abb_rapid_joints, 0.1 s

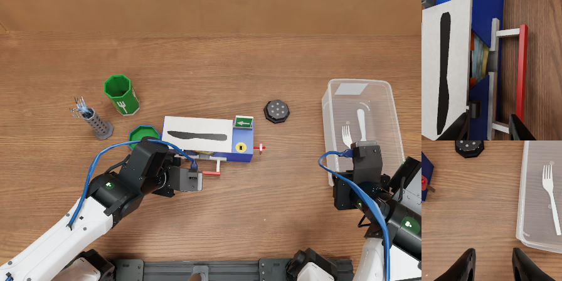R joints -34 51 56 -66 -22 -34, 209 -318 213, 57 5 -82, 9 -100 0, 30. L joints -35 70 44 -26 5 63, 258 50 130, 44 -42 -79, -86 4 -50, 31. Camera 53 -32 861, 35 1 -94, -1 -100 -1
T_ROB_R: MoveAbsJ [-34.0,51.0,56.1,-66.3,-21.6,-33.8], vmax, fine, tool0;
T_ROB_R: g_MoveTo 29.5;
T_ROB_L: MoveAbsJ [-34.7,69.5,44.1,-25.8,5.0,62.6], vmax, fine, tool0;
T_ROB_L: g_MoveTo 31.4;

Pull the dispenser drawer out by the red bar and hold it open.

T_ROB_R: g_MoveTo 29.9;
T_ROB_L: MoveAbsJ [-31.1,66.7,34.5,-19.5,8.1,66.8], vmax, fine, tool0;
T_ROB_L: g_MoveTo 30.6;
